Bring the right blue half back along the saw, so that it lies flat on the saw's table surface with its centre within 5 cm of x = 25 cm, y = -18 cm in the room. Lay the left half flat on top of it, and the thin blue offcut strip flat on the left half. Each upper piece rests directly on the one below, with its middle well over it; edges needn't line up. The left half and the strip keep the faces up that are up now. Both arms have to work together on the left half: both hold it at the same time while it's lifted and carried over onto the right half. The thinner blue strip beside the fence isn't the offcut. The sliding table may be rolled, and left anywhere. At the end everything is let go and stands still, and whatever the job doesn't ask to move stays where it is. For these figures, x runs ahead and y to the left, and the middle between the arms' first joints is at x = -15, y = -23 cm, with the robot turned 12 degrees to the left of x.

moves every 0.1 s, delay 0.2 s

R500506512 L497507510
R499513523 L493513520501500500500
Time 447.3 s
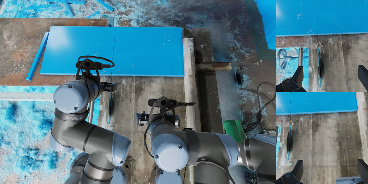C570 R513668291499587549600504494087 L457670324503588548600500493088

R500526547501500499495 L486527541502500500495
R499533560502500499495 L482536554504500500495
R500541574503500499492 L477545566504499500492
R499542576 L476546568504499500500
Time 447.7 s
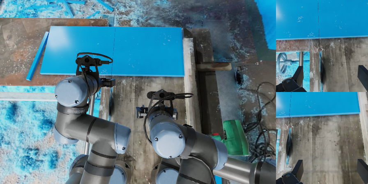C570 R512672298498587549600505495086 L455674330504587549600500493088

R499544578502500499494 L476547569503499500493
R499543579 L476547569504500500500
R498544578502500498494 L476548569504500500492
R499544578502500499500 L476546570504500500500
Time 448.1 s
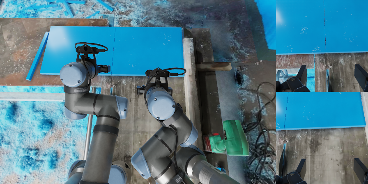C570 R512689329499585552600504495077 L446693358503584554600500494077

R498543577503500499493 L476546570504500500493
R499543578 L476546571504500500500
R498543579502499499493 L476546570504500499493
R499543579 L476546570504499499500
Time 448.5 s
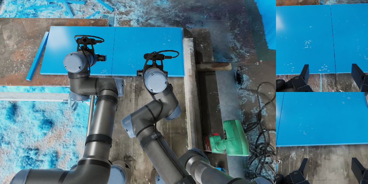C570 R512704357501584555600503495070 L438709383503581558600500494070

R498543578502500499494 L476546570504499500492
R498543578502500499500 L476547570504499500500
R498544578503500499493 L476547570504500500492
R499543578 L475547570504500500500
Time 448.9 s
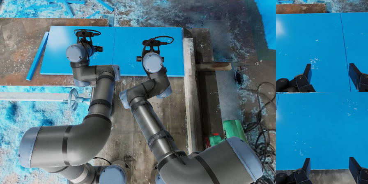C570 R512718382501583556600502495065 L431724405503579562600500495064

R499543578502500499493 L477546570504500500493
R499543579502500499500 L478545571504500500500
R498544578503500499494 L483539563503500500495
R498543579 L487534557503500500500
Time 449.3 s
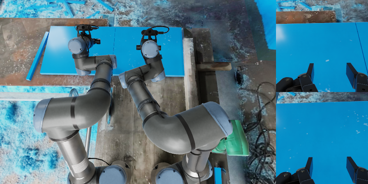C570 R512735414502581559600501495056 L422742434503575566600500495054

R499538572502500500495 L493526549
R500533564 L495524546
R501526553 L497519545
R501523549 L499520545
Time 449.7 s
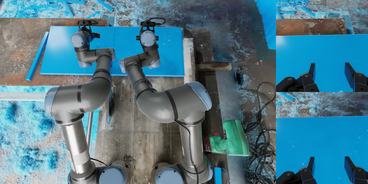C570 R512749441503579561600501495050 L418754454503573569600500495051

R502520546 L500517541
R501520546 L502515535
R501517542 L501509520
R501515537 L501505509
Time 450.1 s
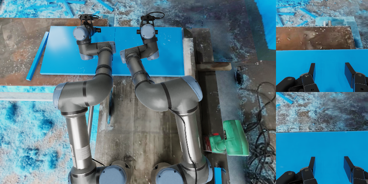C570 R513757459503579561600501495049 L418760470503573569600500495051

R501509521
R501505508
R500502499
hold
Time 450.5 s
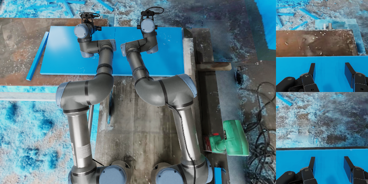C570 R513761470503579561600500495049 L418761473503573569600500495051

hold
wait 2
R500501511501500499500
R501503522502500499500
R502508529 L501502511
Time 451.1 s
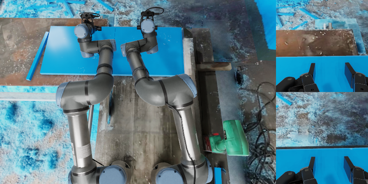C570 R513762470503579561600500495049 L418761473503573569600500495051

R502511527 L501504523502500500500
R501513524498500500500 L501506530
R501515522497500500500 L501509528
R502518515498500500500 L501510525498500500500
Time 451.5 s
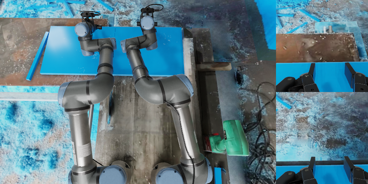C570 R513763480503578563600500495049 L418762478503572569600500495051

R502519509501500500500 L501512524
R501518502 L501514517
R501515501 L501516511502500500500
R501511498498500500500 L500515504
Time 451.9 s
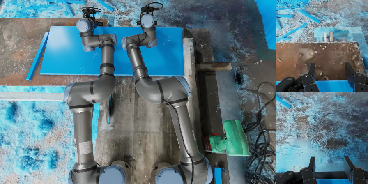C570 R514768485503578562600500495049 L419765488503573569600500495051

R501507496 L500511502
R500503495497500500500 L500507498499500500500
R500502494497500500500 L500502497498500500500
R500499494496500500500 L500500495497500500500
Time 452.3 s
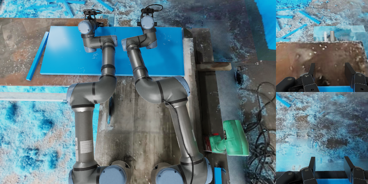C570 R514771485503579561600500495049 L419770489503571570600500495051

R500500492496500500500 L500497495497500500500
R500500490496500500500 L500498493496500500500
R500501488495500500500 L500499492494500500500
R500502485493500500500 L499499489493500500500
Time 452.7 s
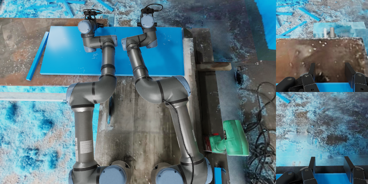C570 R514770483503581559600500495049 L419771488503573568600500496051

R500503483492500500500 L499499488492500500500
R500503479490500500500 L499499484492500500500
R500504476490500500500 L499499483492500501500
R500504473488500501500 L498499479491500501500
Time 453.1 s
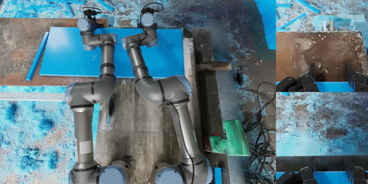C570 R514770478503585552600500496049 L419771484503579561600500495051

R500504472488500501500 L498499477490500501500
R499503471486500501500 L499500474489500500500
R500503469486500500500 L499500472488500500500
R500503466484500500500 L498500470487500500500
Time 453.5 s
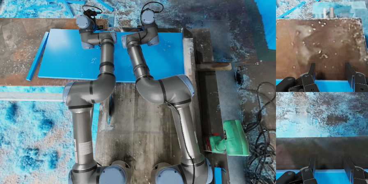C570 R513770469501592540600500496049 L419771477502586551600500496051

R500503464484500500500 L498500469486500500500
R500503461487500500500 L497500466485500501500
R500502460492500500500 L497500463484500501500
R500501456497500500500 L497500461485500501500
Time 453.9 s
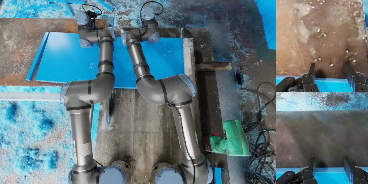C570 R513771457501598522600500496049 L418771466502593537600500495051

R499500456 L498500461486500500500
R499500452 L498499462491500500500
R499500452 L497498462496500500500
R499501450 L497498462
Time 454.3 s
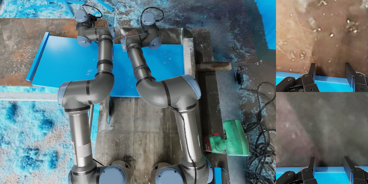C570 R513771442501598518600500496049 L418772453501598519600500495051

R499500451 L497497463
R499500451 L497497463
R500501450 L497498462
R500501450 L497497462
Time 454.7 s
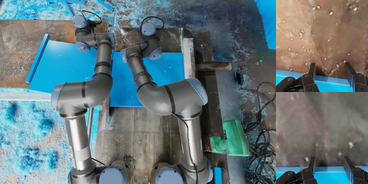C570 R512771424501598518600500496049 L417772440501598517600500495051

R500501450 L497498463
R499500451 L497497467
R499501451 L498498471
R499501453 L498497479
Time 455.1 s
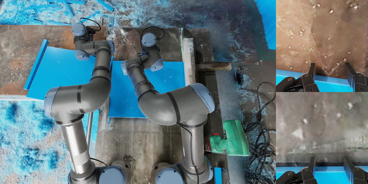C570 R512771407501598518600500496049 L417772426501599517600500495051

R500501455 L499498484
R500500463 L498486495
R500501469 L499474500
R500501479 L492464499500501500500
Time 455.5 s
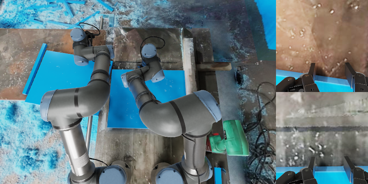C570 R511771391501598518600500496049 L416772419501599517600500495051

R500501484 L486464494500503500500
R499488494 L467474476499508501500
R499476500 L454485461498512501500
R490467507499504500500 L442494447498515501508
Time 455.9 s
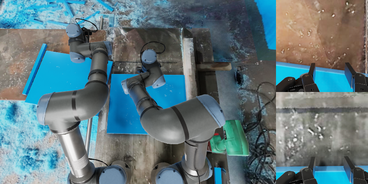C570 R511771383501598518600500496049 L413762418501599516600500493051

R482468510499508501500 L441497446498516501508
R458479515497518502510 L439498445498516501510
R441489518495526502510 L439498445498516502500
R425499520494532503516 L439498445498516501507
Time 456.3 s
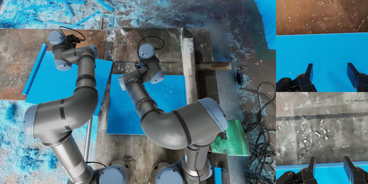C570 R507760386501599517599501489049 L393760401502599513597501475059

R425501520494533503507 L440498445498516502500
R424502520495533503514 L439498445497516501508
R424502520494533502507 L440498444497516502500
R425503519494532502513 L439498444497516501506
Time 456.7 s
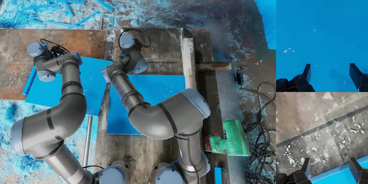C570 R482758394502600510588503453066 L371760382503599510590502456066

R426503519494532503507 L439497445498516502500
R442503515496525502509 L439498445498516501506
R456503511497519502500 L439499445498516502500
R479503504498509500500 L439499445498516501507
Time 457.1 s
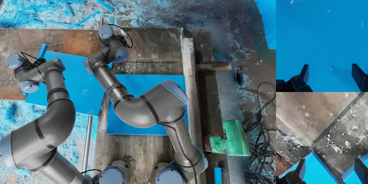C570 R458758401501600503566501425080 L352759365503600506581501441072

R490503501499504500500 L439500445497516502500
R500502499 L440499446497516501507
R500502499 L442500447497515502500
R500502499 L454500458498512501505
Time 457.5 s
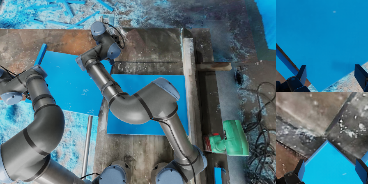C570 R447758404500600500553500415083 L327759343501600502565501424079

R501502499 L466500468499509501500
R501501500 L483500484500504500500
L492500492
hold
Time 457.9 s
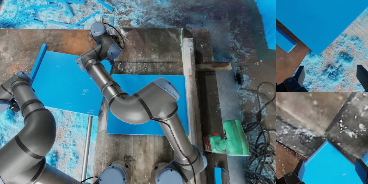C570 R447759403500600500553500415083 L311759329500600500553500415084

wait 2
R502510502 L503507506
R504520504499498500500 L506514512
R504526505 L510522517500498500500
R503525503 L510525516
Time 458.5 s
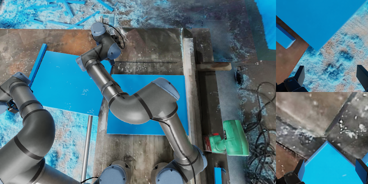C570 R447760404500600500553500415083 L311760329500600500553500415084

R501520502 L507525510
R501519500 L504524505
R500517500 L503519504
R500518499 L503516507
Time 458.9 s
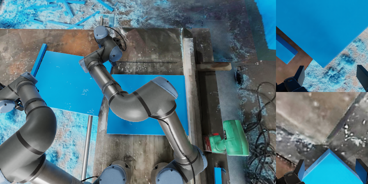C570 R448769405500600500554499416083 L313768334500600500555500416084

R500512500 L503509510
R500506499 L503506512
R499501500500500500478 L502501510500500500477
R500500500500500500478 L502501505500500500477
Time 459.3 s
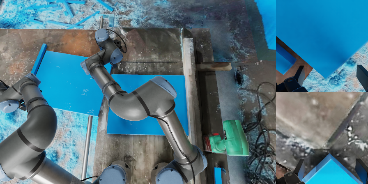C570 R448774405500600500554499416083 L314773336500600500555500416084

R499500500501500501479 L501500501500500500478
hold
hold
R500498500
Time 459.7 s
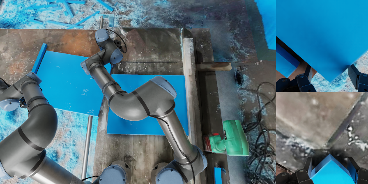C570 R448774405500600500554500416060 L314774338500600500555500416062

hold
hold
hold
hold
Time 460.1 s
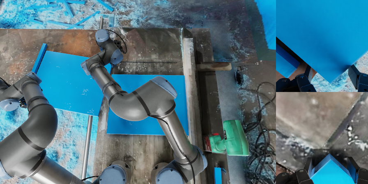C570 R448774405500600500554500416060 L315774338500600500555500416062

hold
R499500500
L501499501
R498500500
R498500499 L502500501
R498500499 L501500501
R498501498 L502500501
L501500501
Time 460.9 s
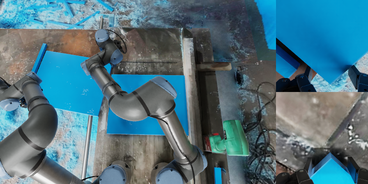C570 R448774405500600500554501416060 L315774338500600500555500416062

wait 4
R499499499 L502499501
R498498499 L502498502
R497497499 L503497502
R496496499 L503497502
R496494499 L503495503
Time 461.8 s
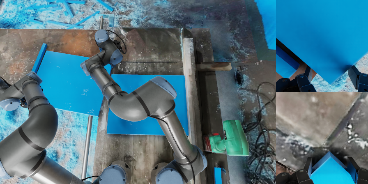C570 R448774404500600500554500416060 L315774338500600500555500416062

R495492499 L503494503
R495487499 L503488503
R495483499 L502484503
R495478499500499500460 L502479504500500500460
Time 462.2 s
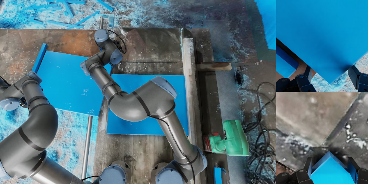C570 R448773404501600500554500416061 L316772338500600500555500417062

R495476499500499500460 L502477504500500500460
R498475497500500501460 L503476505500501500460
R501477495 L504477506
R510481489500503501490 L508482509501504500490
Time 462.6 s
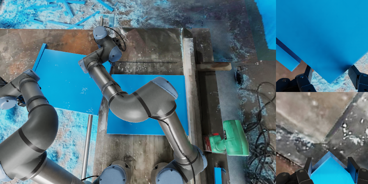C570 R448766404501600500554499416060 L316766338500600499555499417062

R517485485500505501490 L512486512501506500490
R528490478500508501490 L517491516501509500490
R533493475500509501490 L521495519501510499490
R542497466500511501490 L527498523500512499490
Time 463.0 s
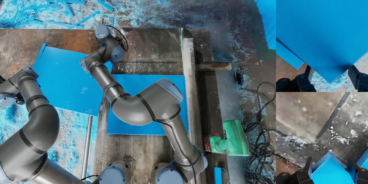C570 R452761401501600500551499414059 L317761340499600499552500415061

R547497462500512501490 L531498526500513499490
R554497456500514501490 L537498530500515500490
R554496454500515501490 L539499531501516500490
R554497451501516501490 L543499533501516500490
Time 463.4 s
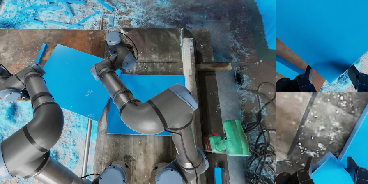C570 R470760387501600499538499407059 L327759348500600499538499408061

R552497451501516501490 L544498534501516499490
R550497451501516501460 L548498534500516499490
R548497452500516501460 L549499534500517499490
R546498451500516501460 L552499533500516500490
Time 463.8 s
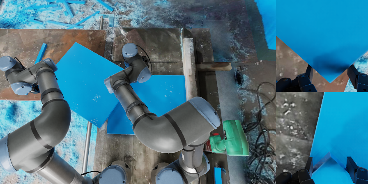C570 R490760369501600500519499402058 L341759359500600500520500402059

R544498452501516501490 L553499533500516500490
R542498452501516501490 L556499532500516500490
R541497453501516501490 L557499532500517499490
R538497453501516501490 L559499531500517499490
